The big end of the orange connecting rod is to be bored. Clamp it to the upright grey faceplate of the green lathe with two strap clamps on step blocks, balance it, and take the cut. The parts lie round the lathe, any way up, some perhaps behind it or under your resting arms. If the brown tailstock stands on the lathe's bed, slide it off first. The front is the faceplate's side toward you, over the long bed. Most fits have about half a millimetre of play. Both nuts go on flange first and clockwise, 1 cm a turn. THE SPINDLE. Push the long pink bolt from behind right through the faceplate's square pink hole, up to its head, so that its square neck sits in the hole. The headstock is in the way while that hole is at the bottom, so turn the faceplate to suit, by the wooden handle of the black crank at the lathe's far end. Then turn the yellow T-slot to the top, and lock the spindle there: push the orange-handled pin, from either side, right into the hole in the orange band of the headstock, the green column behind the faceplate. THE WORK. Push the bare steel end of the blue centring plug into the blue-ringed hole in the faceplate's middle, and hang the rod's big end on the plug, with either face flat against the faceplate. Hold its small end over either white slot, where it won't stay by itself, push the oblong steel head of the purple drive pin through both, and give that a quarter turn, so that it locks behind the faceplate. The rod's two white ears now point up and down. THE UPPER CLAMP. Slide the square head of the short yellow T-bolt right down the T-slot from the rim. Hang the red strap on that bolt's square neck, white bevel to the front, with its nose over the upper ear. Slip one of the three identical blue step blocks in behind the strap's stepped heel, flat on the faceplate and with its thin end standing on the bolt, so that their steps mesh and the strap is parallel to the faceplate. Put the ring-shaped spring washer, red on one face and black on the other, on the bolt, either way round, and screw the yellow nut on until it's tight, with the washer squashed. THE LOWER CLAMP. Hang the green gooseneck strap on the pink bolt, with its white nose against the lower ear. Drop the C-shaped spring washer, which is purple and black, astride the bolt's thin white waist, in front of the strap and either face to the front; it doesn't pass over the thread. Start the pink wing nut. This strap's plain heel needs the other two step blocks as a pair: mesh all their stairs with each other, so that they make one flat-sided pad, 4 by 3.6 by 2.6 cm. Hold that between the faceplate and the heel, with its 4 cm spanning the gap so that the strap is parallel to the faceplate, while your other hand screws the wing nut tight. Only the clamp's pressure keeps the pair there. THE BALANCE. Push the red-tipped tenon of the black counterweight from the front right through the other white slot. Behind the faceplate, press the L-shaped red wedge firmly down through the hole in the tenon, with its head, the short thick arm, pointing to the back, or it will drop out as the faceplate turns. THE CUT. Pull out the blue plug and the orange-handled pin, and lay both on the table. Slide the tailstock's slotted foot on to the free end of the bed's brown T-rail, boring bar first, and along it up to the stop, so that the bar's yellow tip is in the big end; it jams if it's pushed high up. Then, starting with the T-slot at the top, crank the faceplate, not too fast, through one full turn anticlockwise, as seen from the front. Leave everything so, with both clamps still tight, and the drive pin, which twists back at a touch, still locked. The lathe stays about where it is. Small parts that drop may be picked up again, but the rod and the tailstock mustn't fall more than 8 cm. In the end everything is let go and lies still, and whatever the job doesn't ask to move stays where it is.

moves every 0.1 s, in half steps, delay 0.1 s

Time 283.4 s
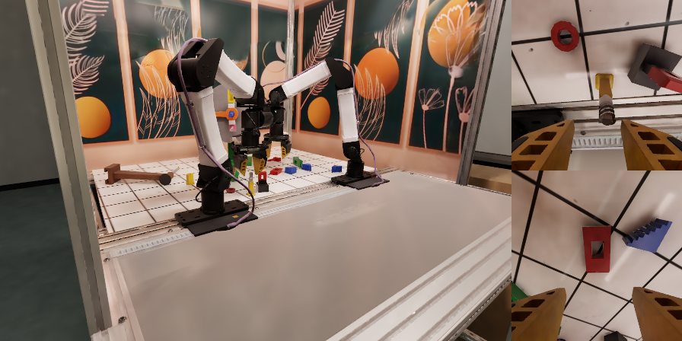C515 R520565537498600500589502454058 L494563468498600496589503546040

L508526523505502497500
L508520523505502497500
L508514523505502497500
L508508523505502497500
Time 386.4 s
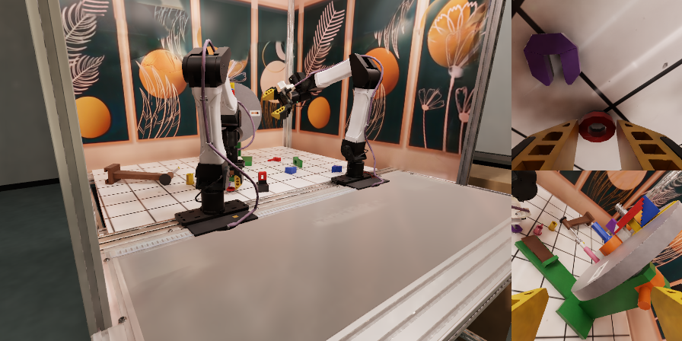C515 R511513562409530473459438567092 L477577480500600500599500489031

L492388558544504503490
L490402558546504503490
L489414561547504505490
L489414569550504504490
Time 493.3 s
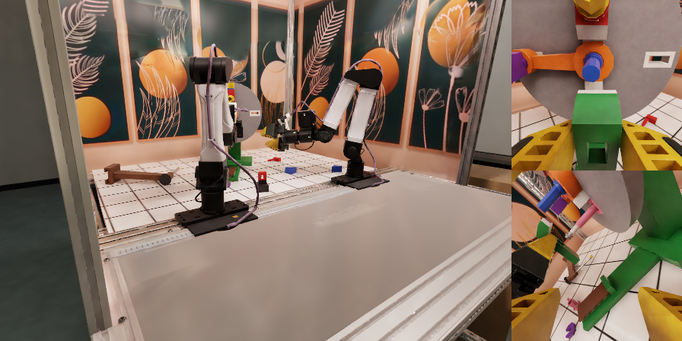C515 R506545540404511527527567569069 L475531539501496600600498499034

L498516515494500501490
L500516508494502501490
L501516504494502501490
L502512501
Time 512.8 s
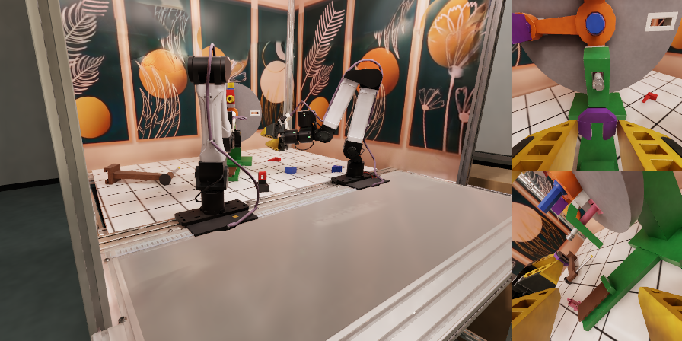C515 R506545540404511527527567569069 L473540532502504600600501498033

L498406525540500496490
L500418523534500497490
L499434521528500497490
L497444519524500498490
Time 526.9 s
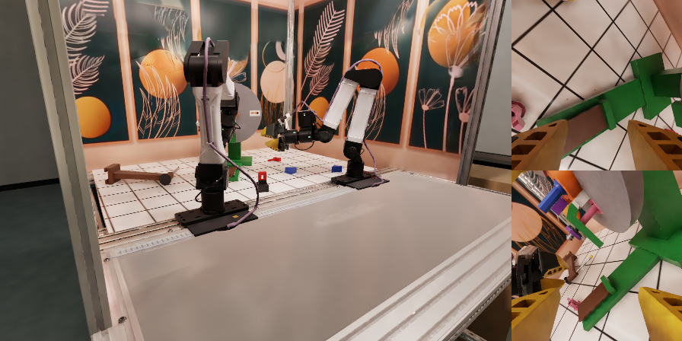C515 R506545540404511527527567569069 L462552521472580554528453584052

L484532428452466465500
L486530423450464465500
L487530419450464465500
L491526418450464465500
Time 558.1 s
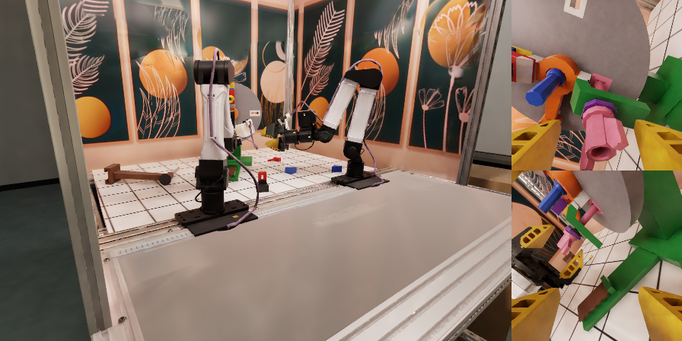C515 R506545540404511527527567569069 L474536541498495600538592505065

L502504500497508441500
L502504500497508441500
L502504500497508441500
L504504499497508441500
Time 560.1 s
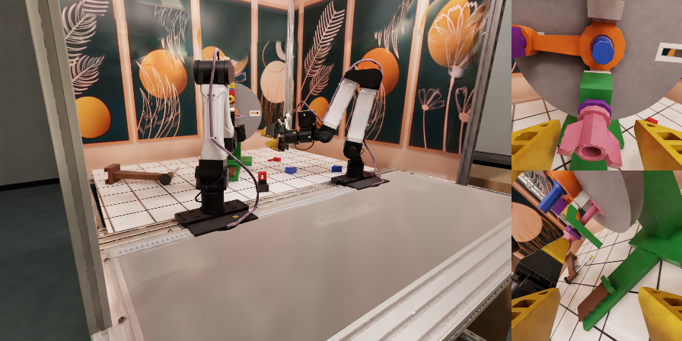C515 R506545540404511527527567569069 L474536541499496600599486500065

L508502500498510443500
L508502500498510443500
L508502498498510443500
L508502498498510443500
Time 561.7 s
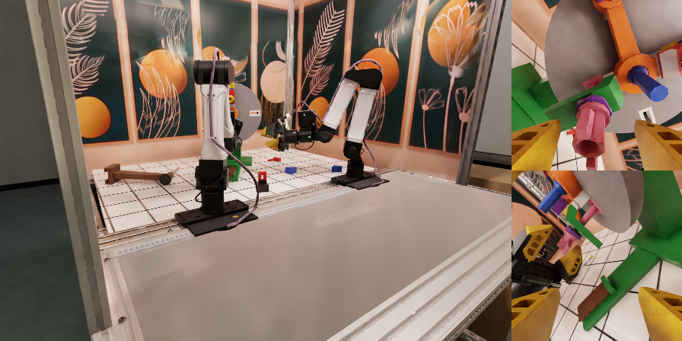C515 R506545540404511527527567569069 L473536541500496600537407496065

L504500499498506486500
L504500499498506492500
L504502499499506496500
L504502499
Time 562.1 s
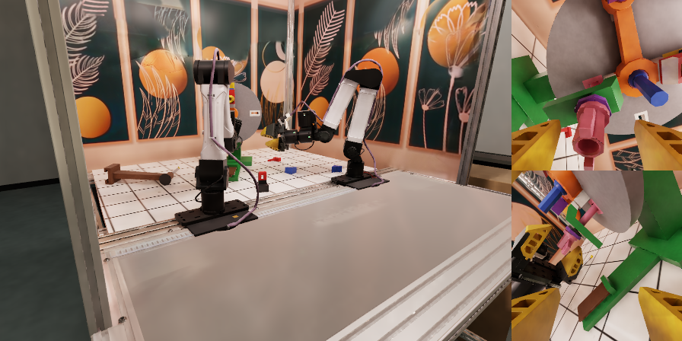C515 R506545540404511527527567569069 L474536541500495600530405496065

hold
hold
hold
hold
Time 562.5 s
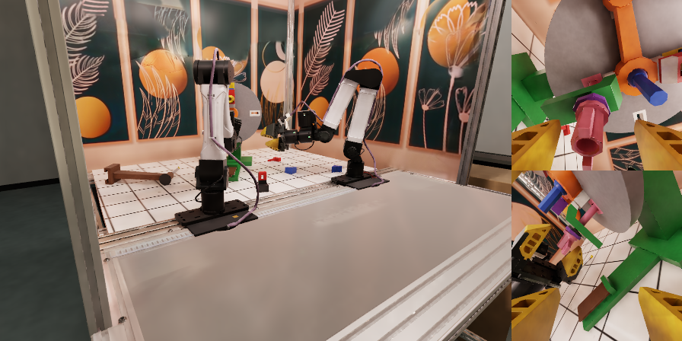C515 R506545540404511527527567569069 L474536541502495600529404495065

hold
hold
L496502499498496500490
L492502500498494500490
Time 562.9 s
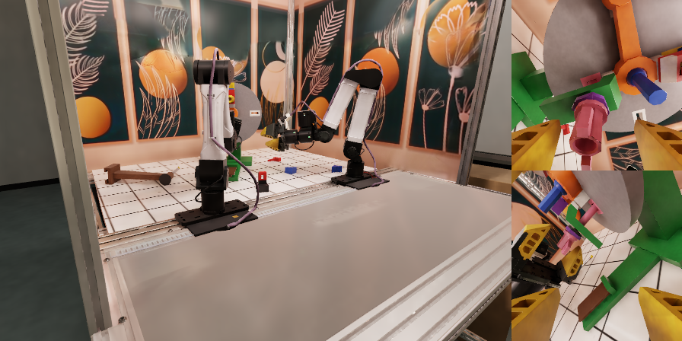C515 R506545540404511527527567569069 L474536541503495600529404495063

L492502500498494500460
L494502500500496500460
L494504500500496500473
L496496499502496500490
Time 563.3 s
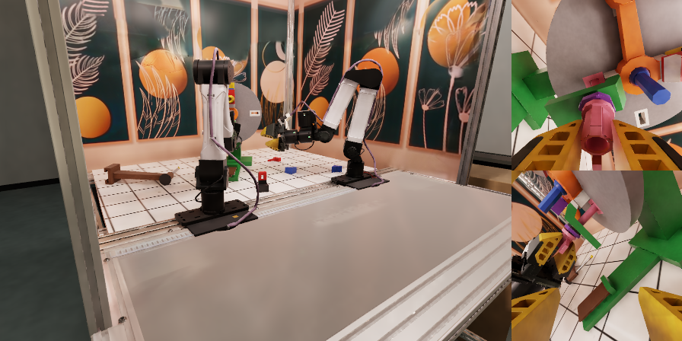C515 R506545540404511527527567569069 L474536541503497600529404496022

L496494499502496501491
L494494500502496501491
L496494499
L496494499
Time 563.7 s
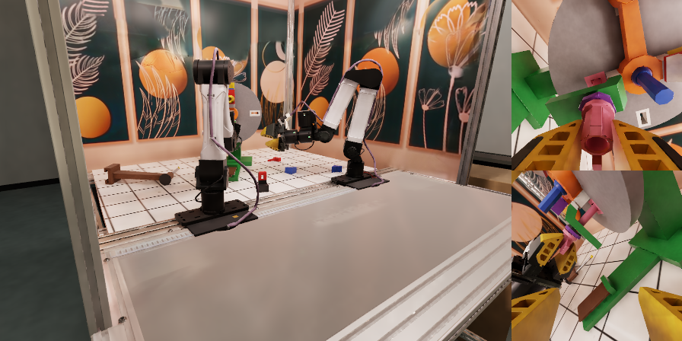C515 R506545540404511527527567569069 L474537541503498600529404497022

L496492499
L498492499
L500494500
L500494500
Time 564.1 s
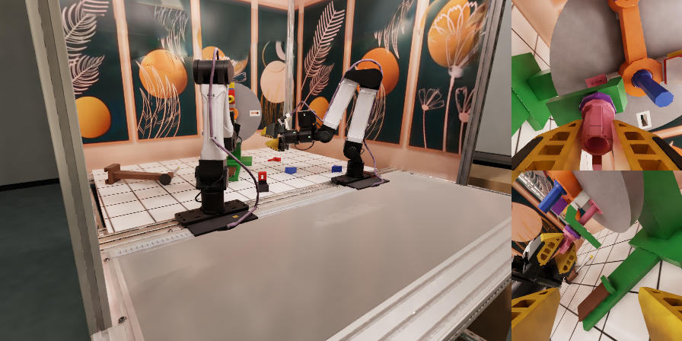C515 R506545540404511527527567569069 L473537541501498600529404497022

L502494500
L502494500
L502494500
L502492500
L502492500500500500490
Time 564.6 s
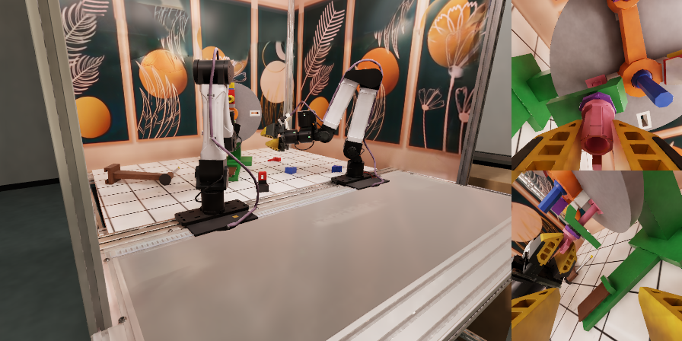C515 R506545540404511527527567569069 L473537541501497600529404497022

L501492498
L500492498498500499490
L499494496
L499494496496500499490
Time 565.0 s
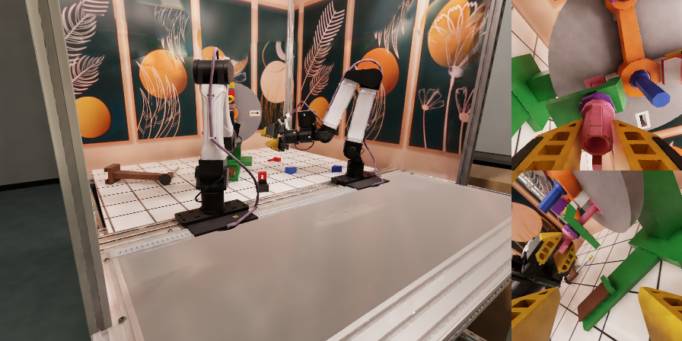C515 R506545540404511527527567569069 L473536541501497600530405497022

L501496498
L500496498
hold
hold
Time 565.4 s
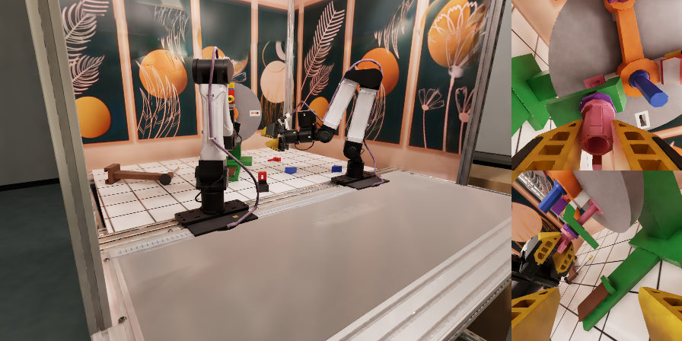C515 R506545540404511527527567569069 L473536541501498600530405498022

hold
hold
hold
hold
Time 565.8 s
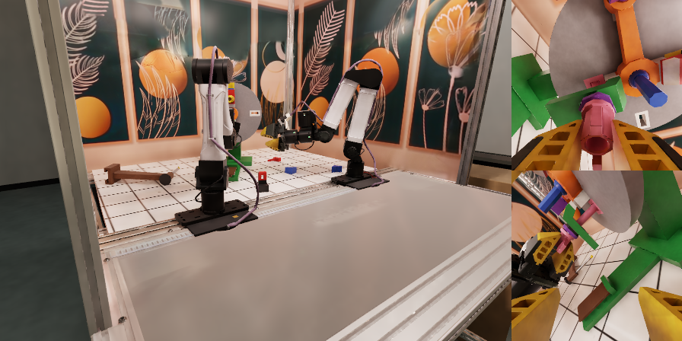C515 R506545540404511527527567569069 L473536541501499600530405499022

hold
R512508514489502490500
R523514527477506481500
R539520533466508474500
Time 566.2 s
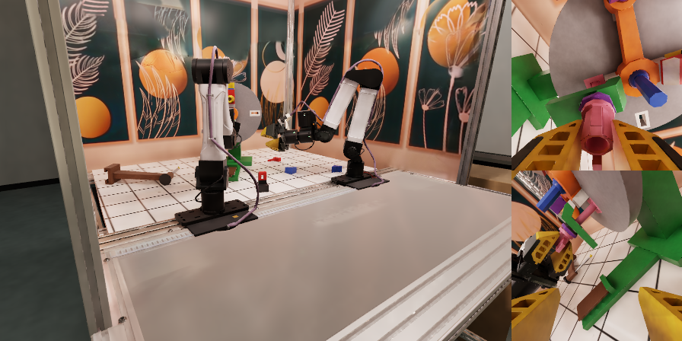C515 R507545541405513528529567568070 L473536541501499600530405499022

R546526534459510469500
R553542523455510462494
R562558515450510457494
R572562508449510455494
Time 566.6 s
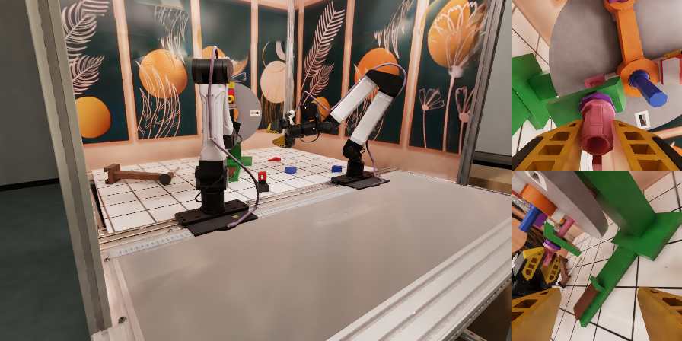C515 R514544548409525533540573555066 L473536541501499600530404499022

R580560506447512456500
R587556500448514458500
R591552493448514460500
R596548488450516459500
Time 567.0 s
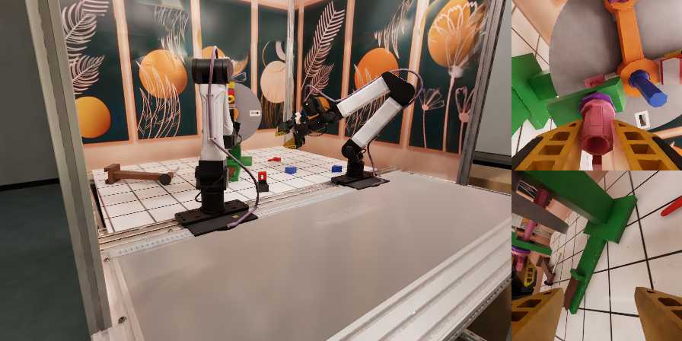C515 R526549552418547534557574536062 L473536541501499600529404499022

R599544483450516459500
R598540481451518461500
R600536479451518461500
R601534476451518463500
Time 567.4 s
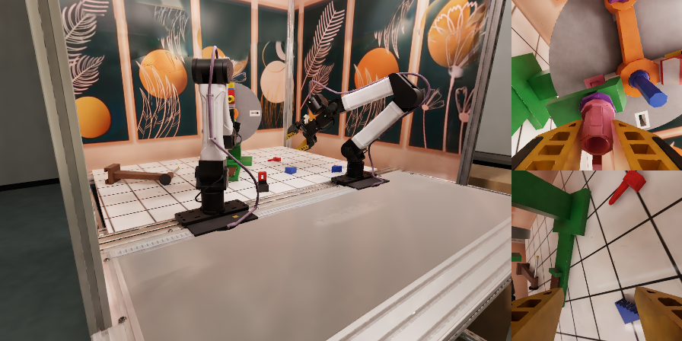C515 R539553554432566532572568513062 L473536541501499600529404499022

R601528474453516462500
R599526475455516462500
R596524473453514462500
R596522471454514464500
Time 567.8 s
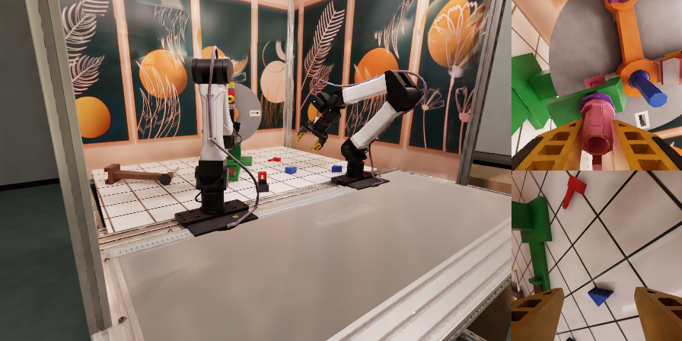C515 R554555556448581528582556491062 L473536541501499600529404499022

R595518469452514465500
R592514464450514467500
R590508463451514469500
R592508458449514470500
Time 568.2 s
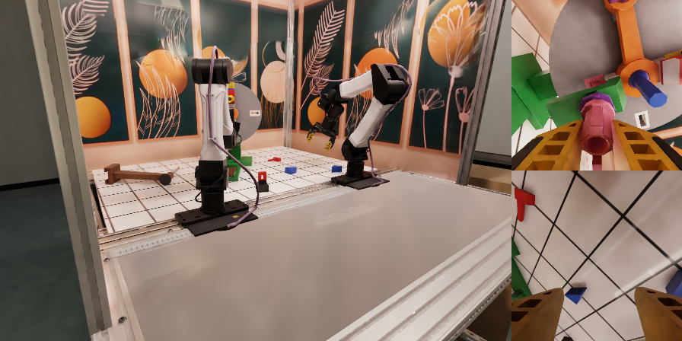C515 R567557557464592517587540470062 L473536541501499600529404499022

R594508455447514470500
R569506454457508478500
R562506451458504480500
R557504450460504481500
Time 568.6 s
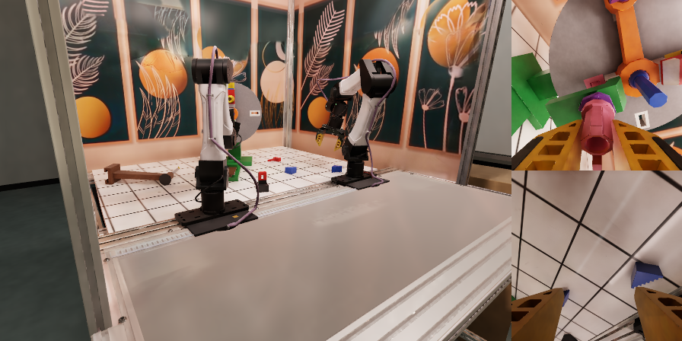C515 R578559557474596504586525456062 L473536541501499600529404499022

R560502454458506482500
R546500455465504486500
R536504454468502490500
R527506452471500491500
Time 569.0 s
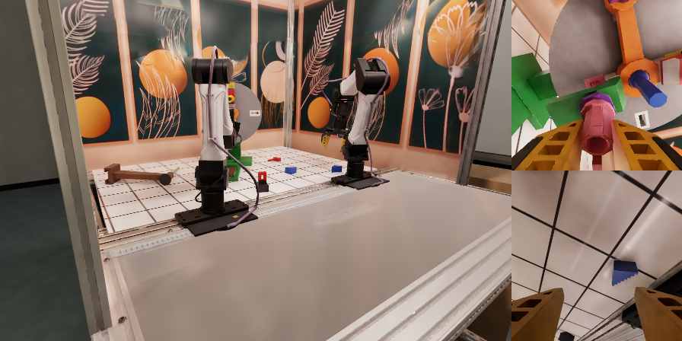C515 R585560556480598495585515450062 L473536541501499600529404499022

R525510452471500491500
R523510453471500493500
R523512451471502493500
R522514449471502493500
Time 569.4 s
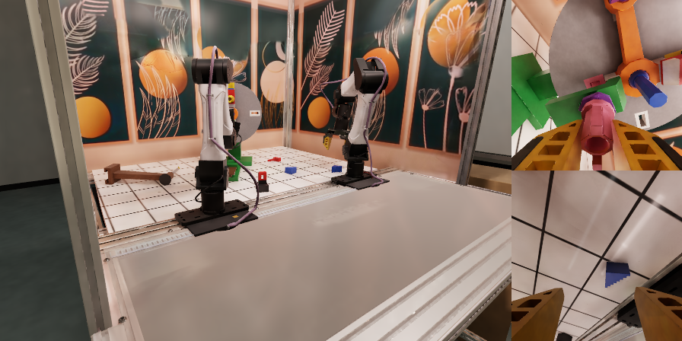C515 R588562555482598492585512449062 L473536541501499600529404499022

R522516447469502493500
R519514446472500495500
R516512448472500495500
R510508450476500496500
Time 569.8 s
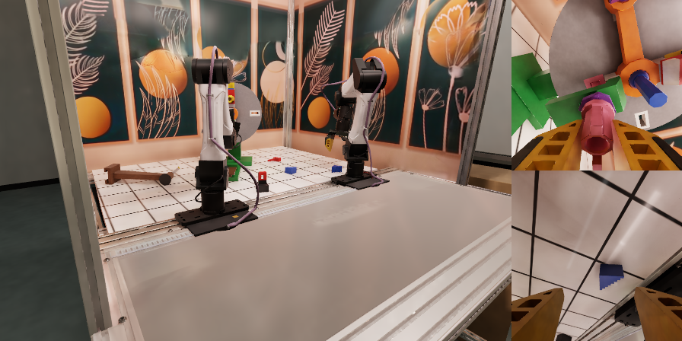C515 R590563555483598489584509447062 L473536541501499600529404499022

R508506452476500496500
R508504452477500498500
R507504453477500498500
R505502455479500497500
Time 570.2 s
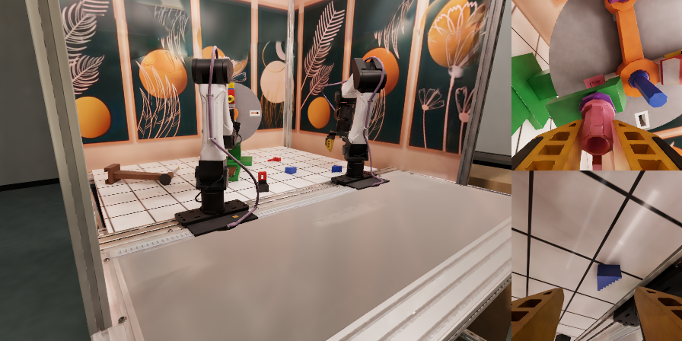C515 R590564554483598488584508447062 L473536541501499600529404499022

R502500460481498499500
R503498470485498500500
R501498481490500501500
R501498489
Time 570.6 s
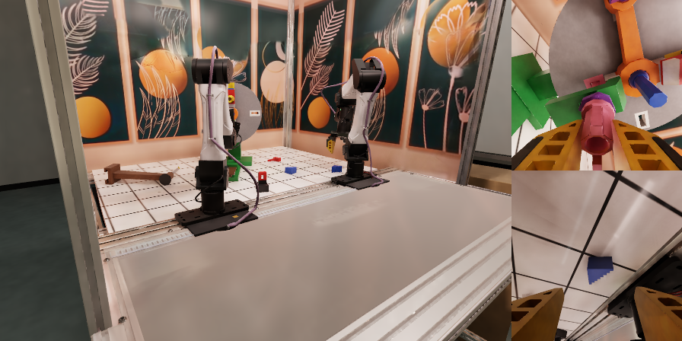C515 R591564550484597480585503447062 L473536541501499600529404499022

R499498494
hold
hold
hold
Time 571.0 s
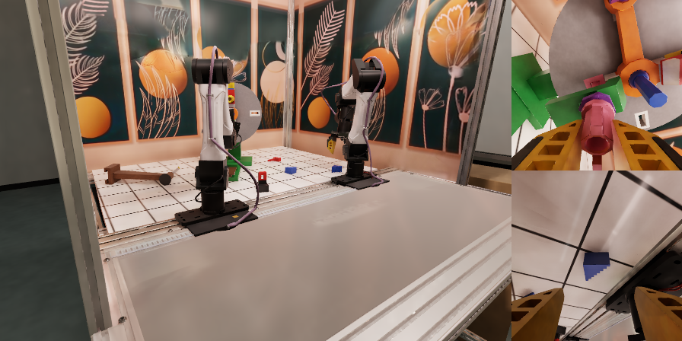C515 R591564548484596478585502447062 L473536541501499600529404499022

hold
R499506502
R496512501
R496516499
R493518504
R493520512506498500500
R492522517510500499500
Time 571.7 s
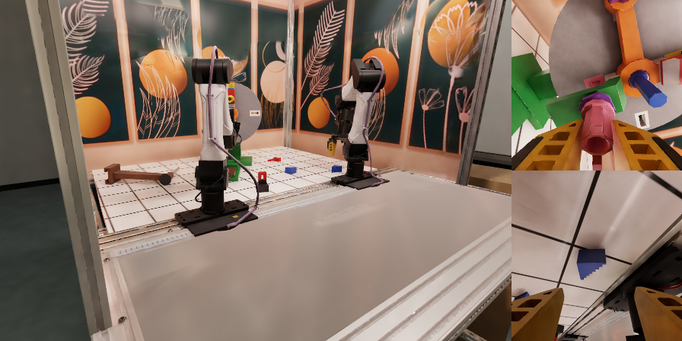C515 R591566546484595475585500447062 L473536541501499600529404499022

R492522518511498501500
R490522519511500501500
R491522521511500501500
R489522521511500501500
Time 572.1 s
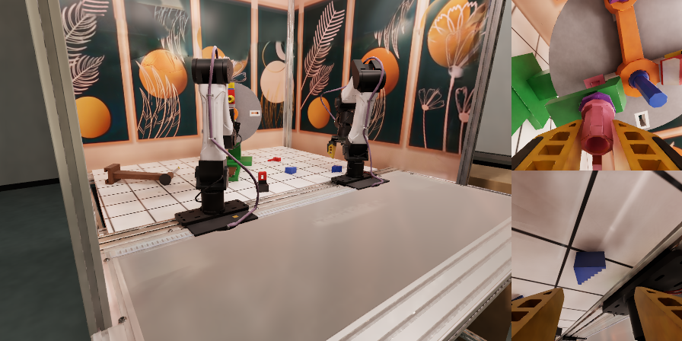C515 R591568545484595474585500448062 L473536541501499600529404499022

R488524519511500501500
R488524519509500502500
R488520519508502500500
R489518521508502500500
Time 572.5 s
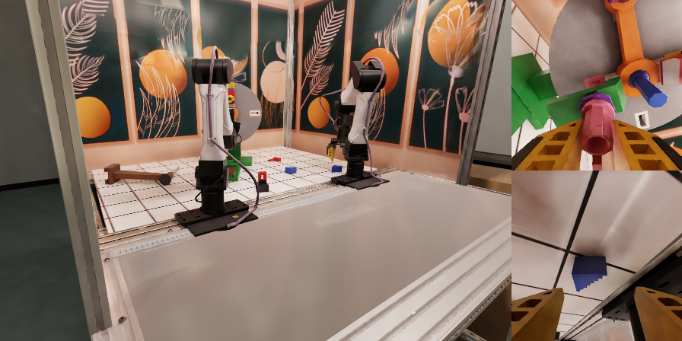C515 R590571544485596475586500449062 L473536541501499600529404499022

R490520519511502501500
R490522517509502502500
R490524517509502502500
R491522521509502502500
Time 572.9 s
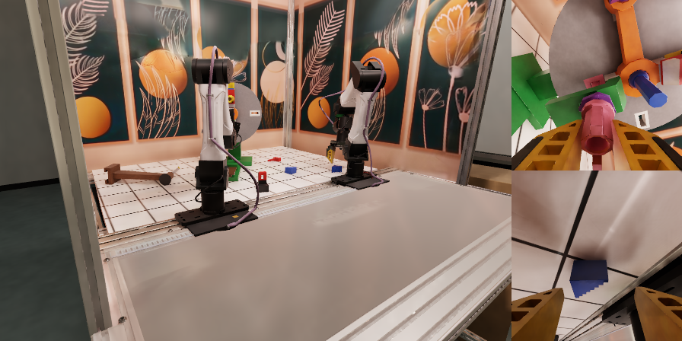C515 R590573544485596474586500449062 L473536541501499600529404499022

R488522519511502501500
R488524519511502501500
R488524518509502502500
R488522519509504502500
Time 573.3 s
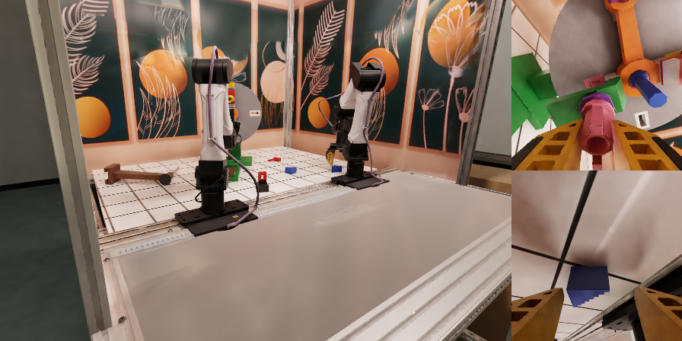C515 R589576543486596474586499449062 L473536541501499600529404499022

R489516521509504502500
R489512521511502501500
R491508523511502501500
R491506521509502502500
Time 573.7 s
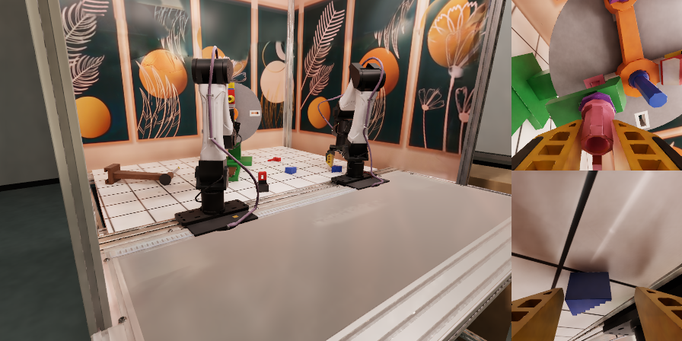C515 R589578543486596475586499449062 L473536541501499600529404499022

R490504519509502502500
R490504519509502502500
R492504517507502502500
R495502512505502503500
